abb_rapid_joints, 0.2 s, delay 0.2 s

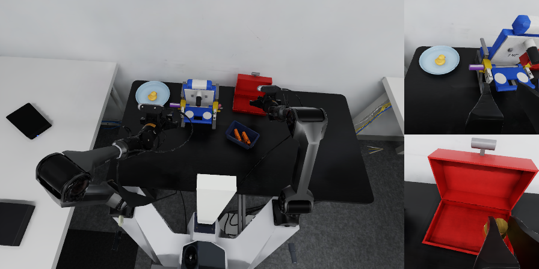R joints 3 128 -66 -3 -22 2, 533 -262 103, 81 7 -58, 8 -100 0, 18. L joints -31 76 -25 -51 -21 28, 323 168 237, 83 -20 -53, -16 -98 12, 42. Camera -150 14 988, 46 1 -89, 5 -100 2
T_ROB_R: MoveAbsJ [3.4,128.4,-66.4,-2.9,-21.9,2.0], vmax, fine, tool0;
T_ROB_R: g_MoveTo 18.5;
T_ROB_L: MoveAbsJ [-31.3,76.2,-25.5,-50.8,-21.4,28.0], vmax, fine, tool0;
T_ROB_L: g_MoveTo 41.6;

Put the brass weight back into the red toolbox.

T_ROB_R: MoveAbsJ [2.2,132.8,-70.7,-0.2,-20.7,0.1], vmax, fine, tool0;
T_ROB_R: g_MoveTo 4.7;
T_ROB_L: g_MoveTo 42.8;
